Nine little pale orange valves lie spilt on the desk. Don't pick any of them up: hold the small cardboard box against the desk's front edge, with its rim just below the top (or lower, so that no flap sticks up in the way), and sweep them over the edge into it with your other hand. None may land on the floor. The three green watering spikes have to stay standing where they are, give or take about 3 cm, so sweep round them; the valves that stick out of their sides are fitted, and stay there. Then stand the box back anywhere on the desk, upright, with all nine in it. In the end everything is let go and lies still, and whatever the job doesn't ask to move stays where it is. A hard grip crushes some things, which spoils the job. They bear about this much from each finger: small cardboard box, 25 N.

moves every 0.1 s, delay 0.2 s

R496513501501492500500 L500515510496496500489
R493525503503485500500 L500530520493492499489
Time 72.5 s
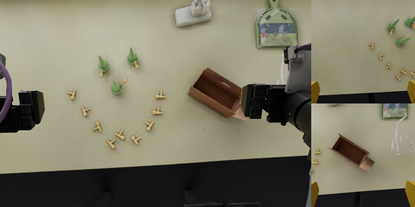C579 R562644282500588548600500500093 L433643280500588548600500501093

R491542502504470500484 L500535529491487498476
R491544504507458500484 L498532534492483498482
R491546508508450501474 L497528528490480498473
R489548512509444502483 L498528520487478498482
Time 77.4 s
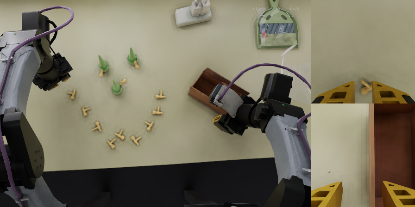C579 R549711285456587524553503585027 L435716308501600496581501558014

R502503505503501498482 L498511508503500501500
R502503505502501498492 L499509505
R502503504 L499509503
R501503503 L499509502
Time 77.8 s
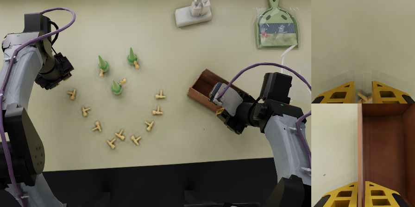C579 R549711286457587525553502584003 L435717309501600499581500558014

R501503502 L499509502
R502503502 L499507501
R502503501 L499504502
R502503501 L499501501
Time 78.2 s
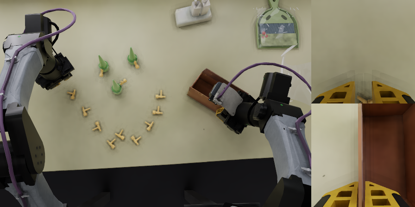C579 R549711286457586526554502584003 L435719310501600499581500558014

R502503501
R502503501
R502503501
R502503501
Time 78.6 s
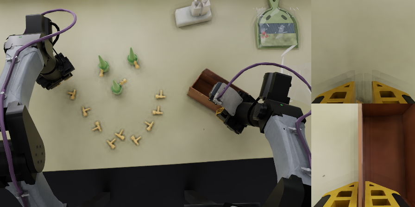C579 R549711286457586526554502584003 L435719310500600500581500558014

R502503501
R502503501
R502503501
R502503501
R502502501
R502503501
R502503501501501499520
R502503501501501499520
R501501501501500499512
R501498503
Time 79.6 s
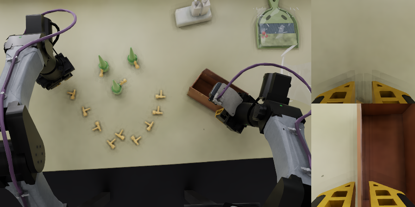C579 R549713286458587526554501584022 L435719310500600500581500558014

R500498502
R499498501
R499498501500500501483
R499498501500500501483
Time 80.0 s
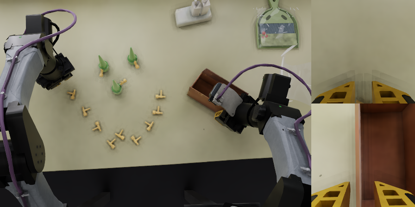C579 R549713286458587527555500584018 L435719310500600500581500558014

R500498501500500501492
R500498501
R500498502
R500498502
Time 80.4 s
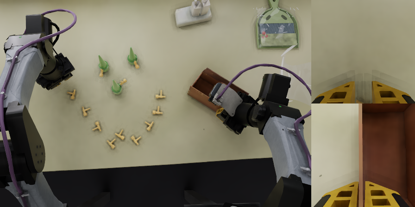C579 R549713286458587527555500584003 L435719310500600500581500558014

R500498502
R500498502
R500498502
R500498502
R500498502
R500498501
R500498500
hold
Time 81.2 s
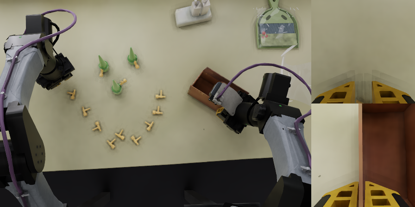C579 R550712287458587527554500584003 L435719310500600500581500558014

hold
R499499500500500500520
R499499500500500500520
R500499500500500500512
hold
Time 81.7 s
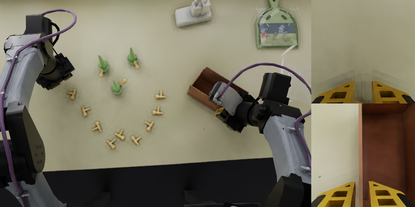C579 R549712287458586527554500584022 L435719310500600500581500558014

hold
hold
R500500499500500499483
R500500499500500499483
R500500499500500500493
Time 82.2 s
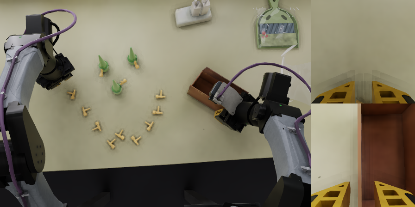C579 R549712287458586527554500584013 L435719310500600500581500558014

hold
hold
hold
hold
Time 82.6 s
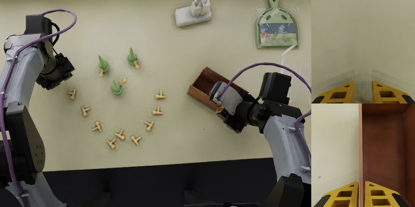C579 R549712287458586527554500584003 L435719310500600499581500558014

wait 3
R501486500501500499500 L500504500
R501471502 L500508500
R501457502 L500509501
R502449502 L500508504
R500459497 L500509506
R498472491496500501500 L500511505
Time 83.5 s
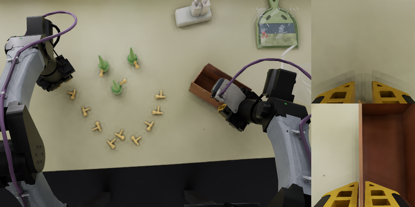C579 R550700289459586531554496584003 L435720309501600498581501558014

R498487490495500501500 L500511505
R499493493496500501500 L500510506
R499496496 L500508508
R500495500 L500508508
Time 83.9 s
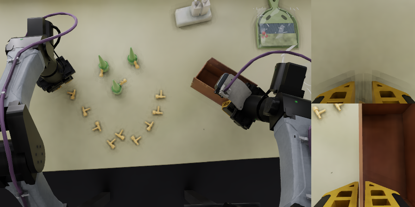C579 R549696287458586527554500584003 L435721308501600497581501558014

R501495502 L500508508
R501495502 L500508508
R501496502 L500507506
R501497501 L500506504
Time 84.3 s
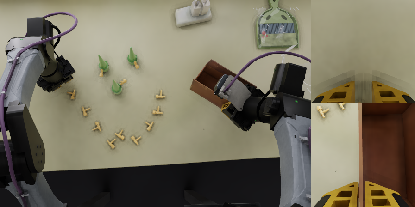C579 R549695287458586527554501584003 L435721309500600499581500558014

R501498501 L500503503
R500498501 L500503502
L500503502
L500503502
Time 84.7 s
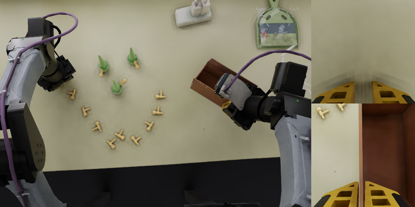C579 R549695287458586527554500584003 L435722309500600499581500558014

L500503502
L500503502
L500503502
L500503502
L500503502
L500503502
R494504489499497499500 L500500501
R487507478497494498500 L500497501
R474508463497489498500 L500497501
R463512451495486499500 L500498502
R454512441494484500500 L500497503
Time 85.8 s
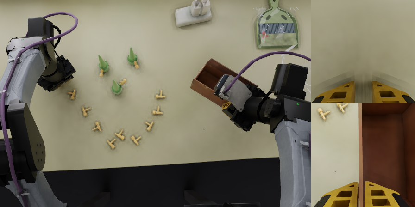C579 R545693282457586527550498587003 L435722309500600499581500558014

R450512437494484500500 L500497502
R448512434494483500500 L500497502
R449512433494484499500 L500498502
R450511438495485500500 L500498502
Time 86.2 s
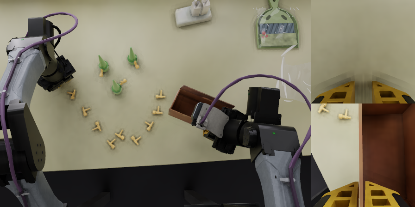C579 R528693264453586518530496595003 L435722309500600499581500558014

R450511444497486500500 L500498502
R451511445496488499500 L500498502
R453511447496490499500 L500498502
R458516455496493497500 L500498502
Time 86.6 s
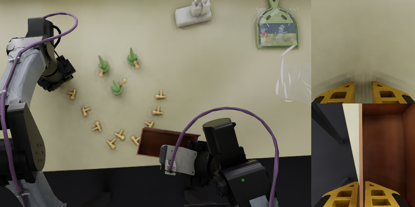C579 R513693245449586507508496600003 L435722309500600499581500558014

R462521465496496496500 L500498502
R471532480498501496500 L500498502
R477539490501505498500 L500498501
R486556502503507499500 L500498501
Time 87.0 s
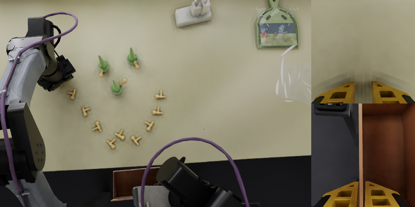C579 R501698226452588493489502599003 L435722310500600499581500558014

R490566508505507501500
R491568513507505503500
R489565514509501506500
R484556515510499508500
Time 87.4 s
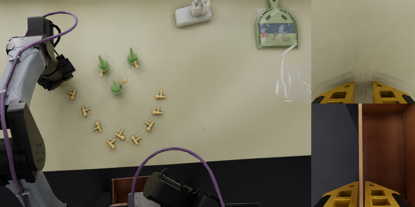C579 R502717224459591493493505600003 L435721310500600500581500558014

R481549516511499510500
R480538518512500512500
R480531519512501513500
R473519524513501515500
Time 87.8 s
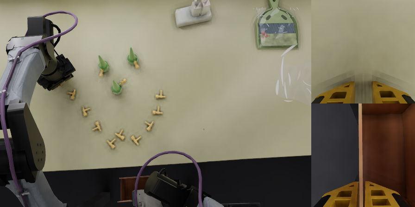C579 R504739223462592493494505600003 L435721310500600500581500558014

R468511529514500515500
R473507528514500513500
R480506526512500510500
R486503524511500507500 L503498496
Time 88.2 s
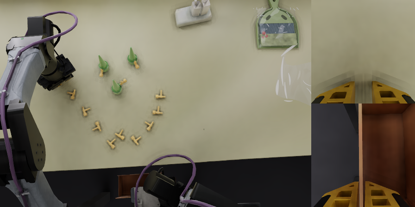C579 R500745226456590497493501600003 L435721310500600500581500558014

R490500522511500506500 L505497493499500500500
R493498517509500504500 L505497493
R497500511507500503500 L504497493
R500501508506501501500 L501497493
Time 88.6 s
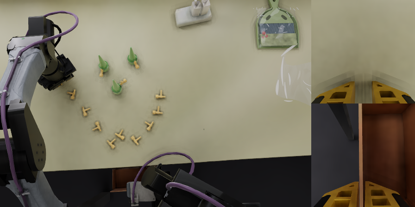C579 R496746231451587502494494600003 L436721310500600500581500558014

R500501507505501501500 L500497492
R501501507505501501500 L500497493
R501502506504501501500 L500497493
R501501505504501501500 L500496496
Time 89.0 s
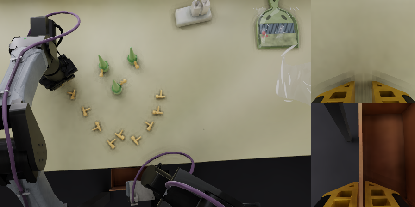C579 R495746232450587503494493600003 L436722309500600499581500558014

R501500504503500500500 L500496498
R502499502 L500497500
R502500500
R502500499
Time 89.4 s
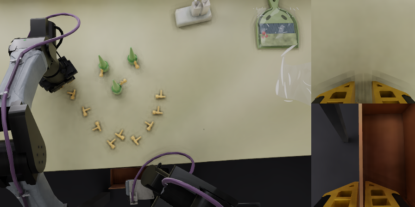C579 R495746233450586506494489599003 L436721308500600498581501558014

R502500499
R502500499
hold
hold
